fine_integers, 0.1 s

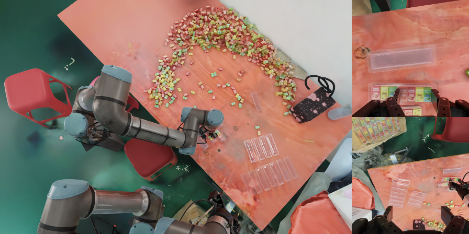R 377 -368 421, 47 0 -88, 1 100 1, 88. L 562 -65 24, 0 0 -100, 0 100 0, 58. Camera 284 -157 1329, 13 19 -97, 83 -56 0
37654,-36801,42101,128,26533,40,8759,56229,-6451,2371,-19,-31376,-53,5810

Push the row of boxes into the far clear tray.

37654,-36801,42103,128,26532,40,8760,56220,-6442,2360,-23,-31379,-52,7246
